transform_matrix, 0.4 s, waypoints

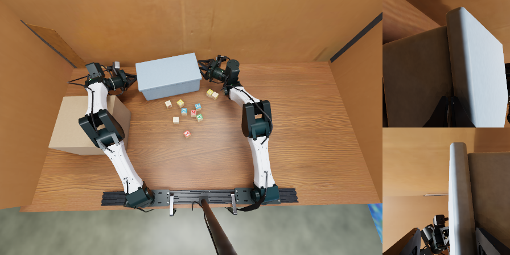R 647 -11 134, 52 85 -2, -3 -1 -100, 44. L 600 333 114, 57 -71 -41, -2 -51 86, 2. Camera 68 36 788, 33 1 -94, -2 -100 -2
right matrix: 0.851 -0.031 0.525 0.647 -0.525 -0.006 0.851 -0.011 -0.023 -0.999 -0.022 0.134; gripper: 0.044
left matrix: 0.819 -0.020 0.574 0.600 0.485 -0.510 -0.710 0.333 0.307 0.860 -0.407 0.114; gripper: 0.002

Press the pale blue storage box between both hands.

right matrix: 0.853 0.002 0.523 0.643 -0.523 0.001 0.853 -0.009 0.001 -1.000 0.001 0.176
left matrix: 0.813 -0.052 0.580 0.595 0.480 -0.505 -0.718 0.326 0.330 0.862 -0.385 0.152; gripper: 0.003
